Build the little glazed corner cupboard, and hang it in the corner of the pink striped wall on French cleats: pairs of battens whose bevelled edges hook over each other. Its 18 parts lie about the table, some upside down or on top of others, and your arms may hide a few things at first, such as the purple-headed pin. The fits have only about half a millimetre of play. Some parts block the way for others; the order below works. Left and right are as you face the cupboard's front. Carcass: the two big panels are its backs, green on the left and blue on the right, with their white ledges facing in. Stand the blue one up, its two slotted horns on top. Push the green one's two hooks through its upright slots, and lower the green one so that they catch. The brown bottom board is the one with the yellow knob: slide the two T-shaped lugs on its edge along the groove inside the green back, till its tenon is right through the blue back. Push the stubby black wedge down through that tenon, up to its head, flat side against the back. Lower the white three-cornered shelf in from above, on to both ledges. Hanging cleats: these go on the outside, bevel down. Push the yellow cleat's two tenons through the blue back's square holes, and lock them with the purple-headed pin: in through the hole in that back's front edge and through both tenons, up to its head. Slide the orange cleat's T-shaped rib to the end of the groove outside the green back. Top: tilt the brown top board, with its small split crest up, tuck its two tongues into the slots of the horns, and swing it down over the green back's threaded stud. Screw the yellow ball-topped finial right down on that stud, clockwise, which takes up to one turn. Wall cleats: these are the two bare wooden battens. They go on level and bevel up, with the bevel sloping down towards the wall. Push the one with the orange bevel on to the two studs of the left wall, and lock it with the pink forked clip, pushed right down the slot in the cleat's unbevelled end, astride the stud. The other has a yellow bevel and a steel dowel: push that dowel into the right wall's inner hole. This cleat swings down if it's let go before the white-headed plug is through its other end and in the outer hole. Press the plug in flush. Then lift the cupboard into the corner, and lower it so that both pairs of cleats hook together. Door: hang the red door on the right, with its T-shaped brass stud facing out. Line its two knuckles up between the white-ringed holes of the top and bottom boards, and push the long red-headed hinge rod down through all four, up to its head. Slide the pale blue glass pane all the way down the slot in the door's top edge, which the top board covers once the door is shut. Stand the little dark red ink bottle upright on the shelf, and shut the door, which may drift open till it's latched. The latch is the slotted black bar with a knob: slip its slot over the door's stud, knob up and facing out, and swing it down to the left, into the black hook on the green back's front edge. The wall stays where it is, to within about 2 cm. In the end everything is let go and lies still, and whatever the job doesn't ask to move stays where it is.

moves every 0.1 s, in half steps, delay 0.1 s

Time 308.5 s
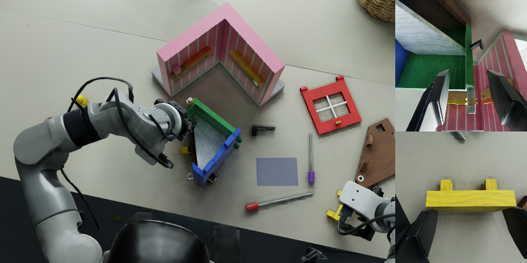C575 R580732267469593517551501586072e569663230 L493703311532587537422502563042e438664286

L501492510
L502494506
L501496504
hold
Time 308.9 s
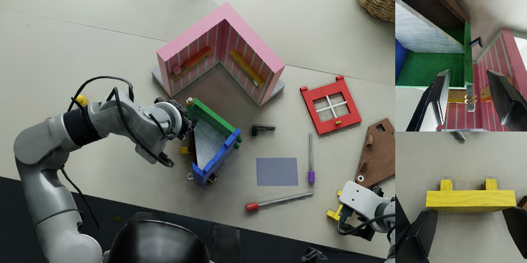C575 R580732267469593517551501586072e569663230 L494702312532587538422502563042e438664286

hold
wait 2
R500490500
R501478497
R507444495
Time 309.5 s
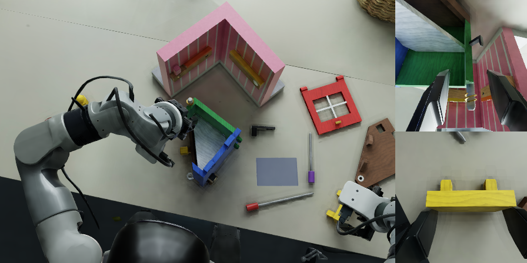C575 R579731267468593517551501586072e568661229 L494702312532587538422501563042e438663286

R516412492
R519390493
R520386491
R515424495
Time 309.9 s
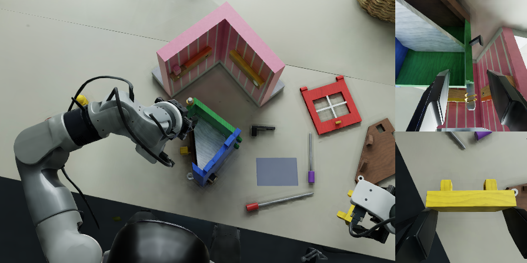C575 R582715265469594517551502586072e568655226 L494702312532587538422501563042e438663286

R508462499
R504488499
R504490501
R505492502
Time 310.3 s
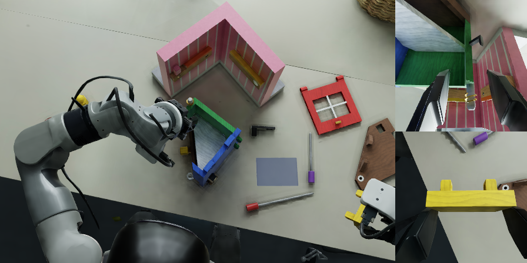C575 R583711265468593517551502586072e567653225 L494702312532587538422501563042e438663286

R505492502
R505494502
R503496501
hold
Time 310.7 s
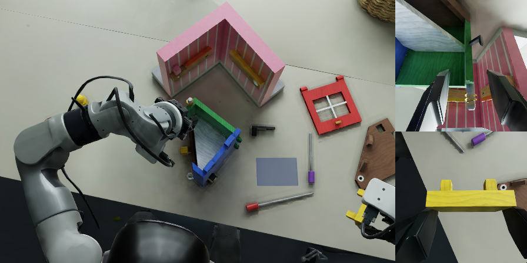C575 R583711265469593518551501586072e567653224 L494702312532587538422501563042e438663286

hold
R499500503e500500500
R491500510503502501490e500500500
R480500522506502506490e501502502
R468498535510502509490e501504504
R458496549514502514490e502508506
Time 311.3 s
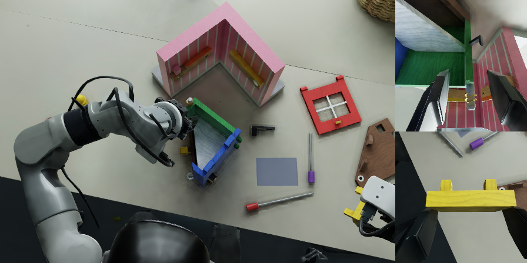C575 R581710267467592520552500585072e567653224 L494702312532587538422501563042e438663286

R446494557517502517490e502510506
R435492563520502521490e502510506
R426484566520504521490e503510503
R418480567519504523490e503512503
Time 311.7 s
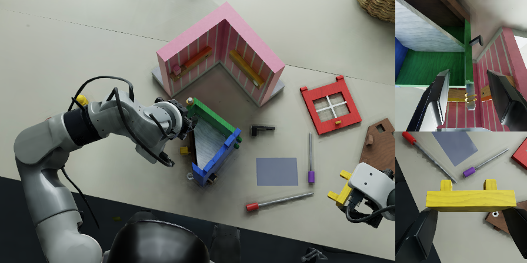C575 R573710276459587528555498584072e568654225 L494702312532587538422501563042e438663286

R410474564518504526490e503514503
R407466561520504527490e503516501
R405462550518504526490e502514499
R405458542515502524490e501514497
